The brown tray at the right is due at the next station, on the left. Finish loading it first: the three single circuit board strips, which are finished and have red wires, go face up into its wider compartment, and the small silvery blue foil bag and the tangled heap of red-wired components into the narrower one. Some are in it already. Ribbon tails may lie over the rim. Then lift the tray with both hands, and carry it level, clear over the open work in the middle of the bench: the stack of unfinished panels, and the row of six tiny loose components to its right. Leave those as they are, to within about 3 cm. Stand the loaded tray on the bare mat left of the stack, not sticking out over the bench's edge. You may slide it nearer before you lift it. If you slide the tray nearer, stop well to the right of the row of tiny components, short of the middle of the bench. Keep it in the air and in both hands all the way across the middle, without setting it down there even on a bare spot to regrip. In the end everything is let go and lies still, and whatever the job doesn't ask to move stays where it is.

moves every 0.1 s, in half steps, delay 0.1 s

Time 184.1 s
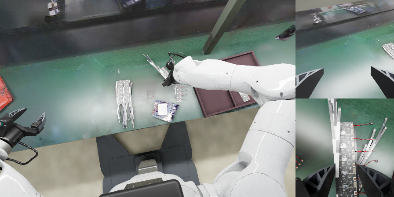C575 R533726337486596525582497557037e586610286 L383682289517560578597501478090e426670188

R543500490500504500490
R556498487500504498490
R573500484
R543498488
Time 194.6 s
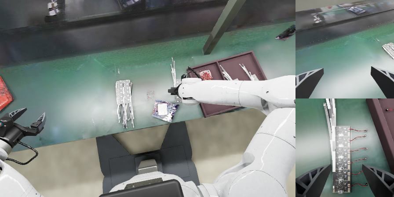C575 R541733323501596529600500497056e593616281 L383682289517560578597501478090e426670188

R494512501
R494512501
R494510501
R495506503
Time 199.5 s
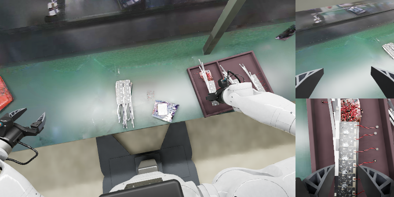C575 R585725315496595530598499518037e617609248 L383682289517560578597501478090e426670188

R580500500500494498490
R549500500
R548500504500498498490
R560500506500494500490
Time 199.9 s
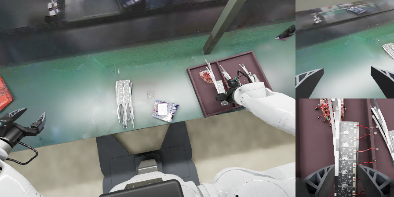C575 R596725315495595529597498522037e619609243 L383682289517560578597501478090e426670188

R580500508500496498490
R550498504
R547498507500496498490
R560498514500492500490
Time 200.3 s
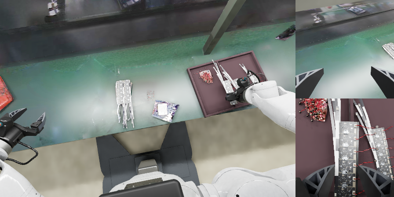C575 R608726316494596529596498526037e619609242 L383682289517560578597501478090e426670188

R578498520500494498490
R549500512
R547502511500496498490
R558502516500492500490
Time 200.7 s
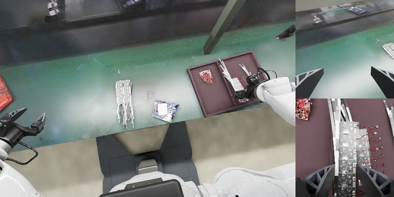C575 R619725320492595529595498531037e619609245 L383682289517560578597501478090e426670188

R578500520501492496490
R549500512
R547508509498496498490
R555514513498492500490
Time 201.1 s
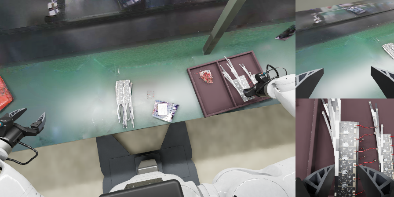C575 R630726323491595529593498536037e616610251 L383682289517560578597501478090e426670188

R567512513499492496490
R549510510499494496490
R529520506
R514528503
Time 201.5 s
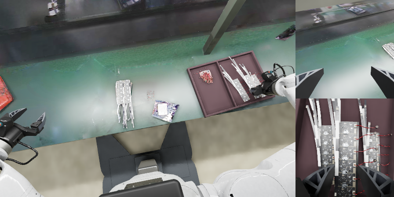C575 R639728325491595529592497539037e613613258 L383682289517560578597501478090e426670188

R508526500
R506520501
R505516503
R504514503
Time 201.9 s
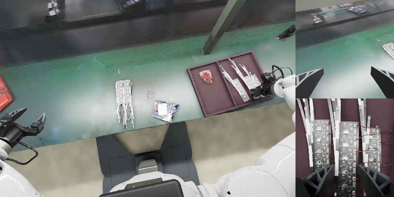C575 R641733325492596528592497539037e610617262 L383682289517560578597501478090e426670188

R504512503
R504512503
R504510503
R502510502
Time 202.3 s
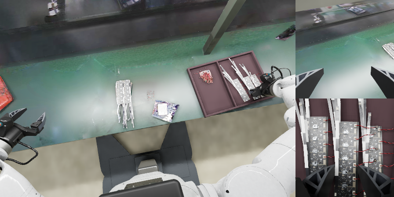C575 R642736325492596528592497539037e608621264 L383682289517560578597501478090e426670188

R502506502500500500514
R500502502500500500511
R500498502500500500508
hold
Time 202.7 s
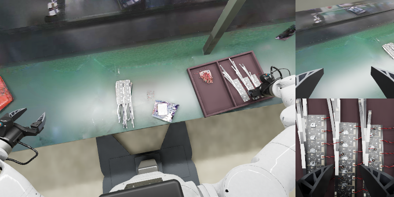C575 R642736325492596528592497539046e607621264 L383682289517560578597501478090e426670188

hold
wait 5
R488458498
R476418495500498500500
R450434494504492503505
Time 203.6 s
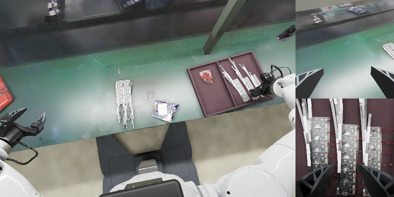C575 R641731325493596526591496540046e610617262 L383682289517560578597501478090e426670188

R431472488502486502505
R422486484499482504500
R425490487500484502505
R427498485500486502505
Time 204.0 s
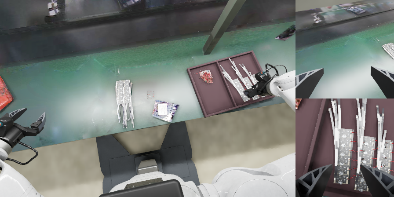C575 R627724322490596525586496551052e617609250 L383682289517560578597501478090e426670188

R424500485500484502500
R453498491500492500500
R453498493500492502505
R441500488500488500505
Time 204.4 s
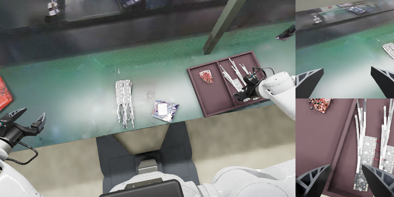C575 R616724319488596524582497557056e618608246 L383682289517560578597501478090e426670188

R425500487500484500500
R453498493500490502500
R455498493500490502505
R444500487500488498505
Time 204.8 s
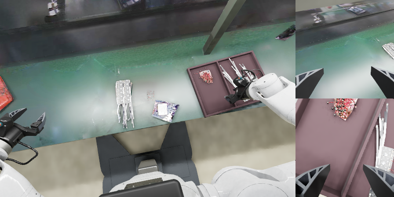C575 R605724317486596522577497564060e618608245 L383682289517560578597501478090e426670188

R426500483500484500500
R453500491498490502500
R455500491498490500500
R439500488500488500500
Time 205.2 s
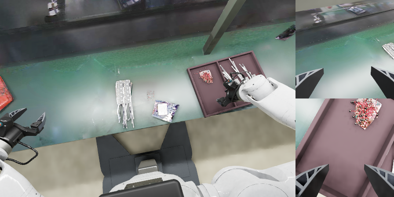C575 R593724314485597520571497570063e618608246 L383682289517560578597501478090e426670188

R424500485500484500500
R455500489498490500500
R453500489498490502508
R442502486498488500508
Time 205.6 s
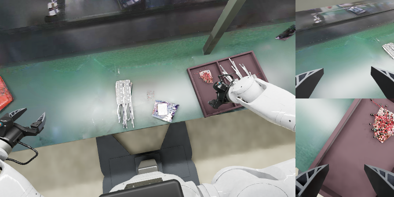C575 R583724312483597519565497576065e617608248 L383682289517560578597501478090e426670188

R424500483498484500505
R453500489498490500500
R453500489498490500505
R442502486498486500505
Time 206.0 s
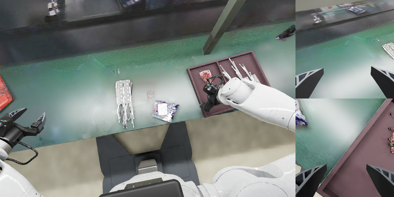C575 R571724309483597516558497581073e615607254 L383682289517560578597501478090e426670188

R424500483498482502500
R453500489500490500500
R453500489500490500500
R440502484498488500500
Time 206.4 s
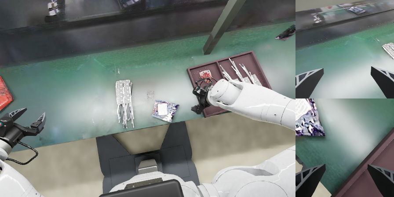C575 R559724307481597514551497586075e612607260 L383682289517560578597501478090e426670188

R424500481498484500500
R453502489498490500500
R453502489498490500508
R442502486498486500508
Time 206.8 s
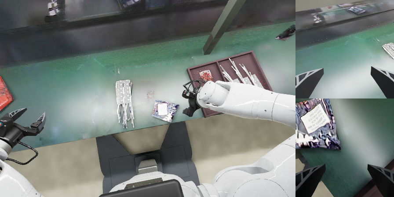C575 R549724304481597511544498590077e608607266 L383682289517560578597501478090e426670188

R426500481498482500505
R455500489498490500500
R451502488498490500505
R444504487498488500505
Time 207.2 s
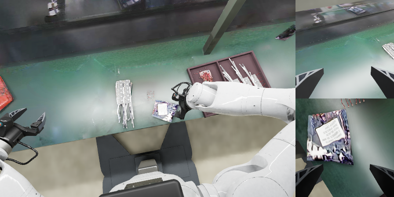C575 R537724302481598508535499594085e602608274 L383682289517560578597501478090e426670188

R438502485500486500500
R453504489500488500500
R465514489498492502500
R477520493
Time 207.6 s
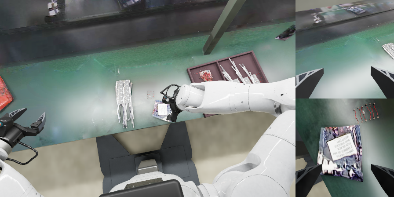C575 R527725299480598506528499596087e596610279 L383682289517560578597501478090e426670188

R482520496500498500500
R484518497
R488514498500498500500
R490512498
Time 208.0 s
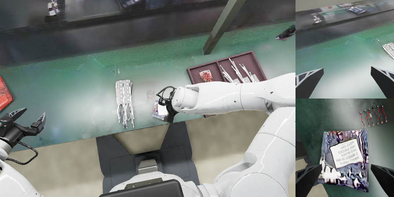C575 R524729298480598506526500597087e593612282 L383682289517560578597501478090e426670188

R490510500500498500500
R492510498
R492510500
R492510498
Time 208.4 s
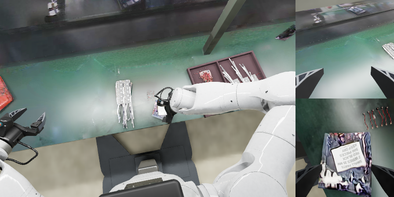C575 R522730298480598505525500597087e591613283 L383682289517560578597501478090e426670188

R494506499
hold
hold
hold
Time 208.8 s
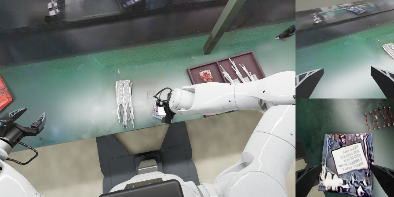C575 R522731298480598505525500597087e590614283 L383682289517560578597501478090e426670188

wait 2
R499508504500504500500
R498516508500510500500
R499520504498506500500
R500520500
R500516500
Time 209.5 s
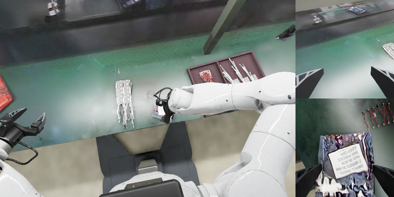C575 R521735299480598506529500596087e589616284 L383682289517560578597501478090e426670188

R500512500
R500508500
R502506498
R502502498500500500460
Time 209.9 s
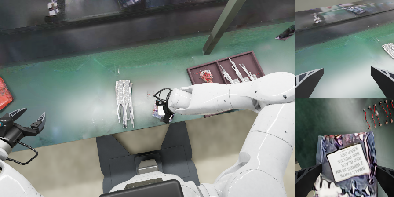C575 R521737299480598506529500596087e588617284 L383682289517560578597501478090e426670188

R500502498500500500460
R500500498500500500460
R502500498500500498460
R502500500500500498460
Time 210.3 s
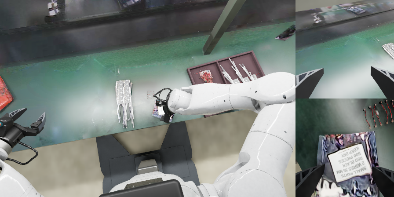C575 R521737299480598506529500596076e588617284 L383682289517560578597501478090e426670188

R500480498
R500460498
R498438502
R500426502
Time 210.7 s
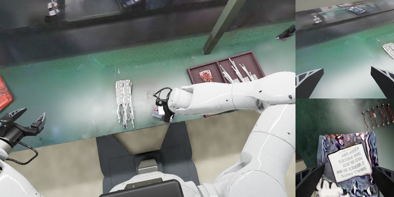C575 R522730299481598506529500596076e590615283 L383682289517560578597501478090e426670188

R498454502
R498486500
hold
hold
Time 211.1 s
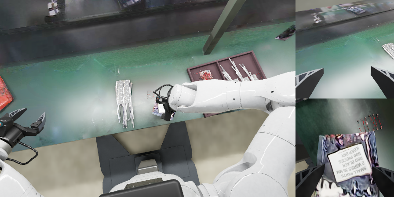C575 R521724299480598506529500596076e593611281 L383682289517560578597501478090e426670188

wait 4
R531500506500510500490
R560500514500520500490
R571500520500524500490
R542498513500514500490
R544500513500516500490
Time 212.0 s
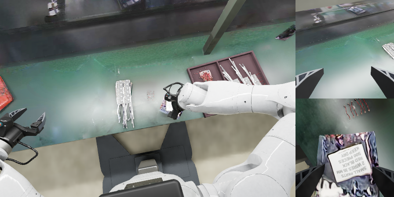C575 R532724302482598508541500591076e601610275 L383682289517560578597501478090e426670188

R560500518502520500490
R573500521502524500490
R546500513500516500490
R546500513500516500490
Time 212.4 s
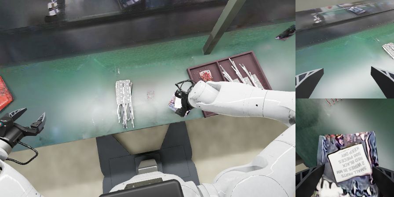C575 R544724305483598511553500585076e607609268 L383682289517560578597501478090e426670188

R560498516500520500490
R573500521500524500490
R546500515500516500490
R548500516502516500490
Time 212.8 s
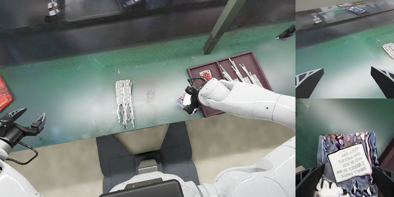C575 R555724307484598513564500577076e611609262 L383682289517560578597501478090e426670188

R560498516502520500490
R575500521500524498490
R546500513500516500490
R546500513500516500490
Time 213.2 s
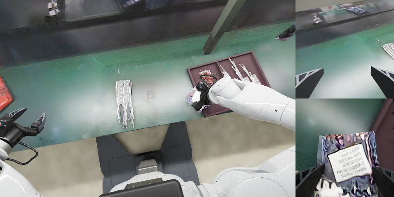C575 R565724310486598515573500568076e614609257 L383682289517560578597501478090e426670188

R560500516500520500490
R575498523502524498490
R546498515502516500490
R544506515502518500490
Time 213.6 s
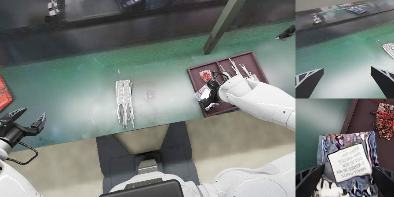C575 R577724312488598517582500558076e616609253 L383682289517560578597501478090e426670188

R549512518500522500490
R556514515500522498490
R533508511500512500490
R515518505
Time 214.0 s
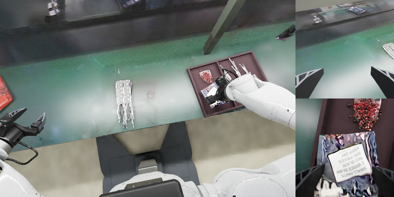C575 R586726315490598518589500546076e616609252 L383682289517560578597501478090e426670188

R509526504
R508526502
R508522502
R506518501
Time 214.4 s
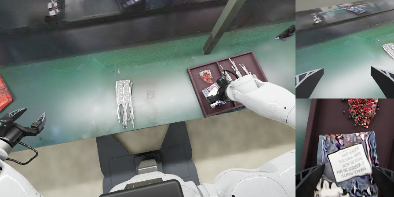C575 R588731316490598518589500545076e615610255 L383682289517560578597501478090e426670188

R504514501
R504512503
R504512503
R504514501
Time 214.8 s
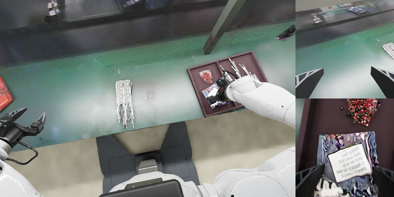C575 R589733316490598518589500545076e614611257 L383682289517560578597501478090e426670188

R504512501
R502506500500500500514
R500502500500500500514
R500500500500500500511
